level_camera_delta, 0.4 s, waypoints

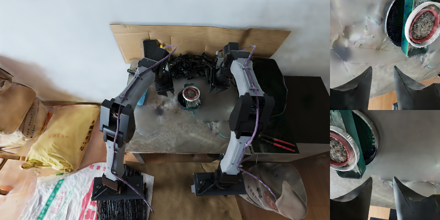R 239 731 475, -18 96 22, 98 19 -4, 32. L 20 724 457, 35 90 26, 93 -37 4, 33. Camera 857, 0 89 45, 100 0 0

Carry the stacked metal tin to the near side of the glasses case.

R516498491503494522501 L500500500500500500499
